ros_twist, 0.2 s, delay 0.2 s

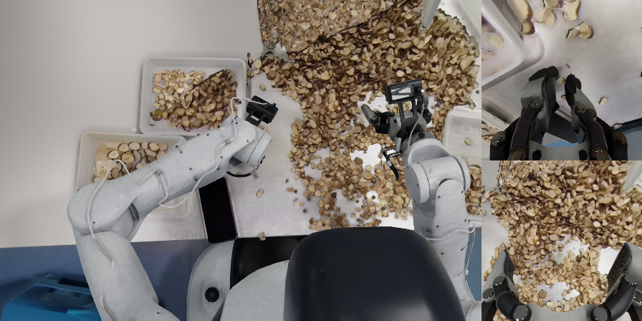R 459 -240 193, 80 12 -59, 18 -98 4, 120. L 376 80 35, 5 -6 -100, -53 -85 2, 8. Camera 195 105 1275, 13 -1 -99, -4 -100 0

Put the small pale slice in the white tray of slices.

right_twist: {linear: {x: 0.000, y: 0.000, z: 0.000}, angular: {x: 0.00, y: 0.00, z: 0.00}}
right_gripper: {position: 0.120}
left_twist: {linear: {x: 0.181, y: 0.155, z: -0.023}, angular: {x: 0.02, y: 0.00, z: -0.32}}
left_gripper: {position: 0.000}
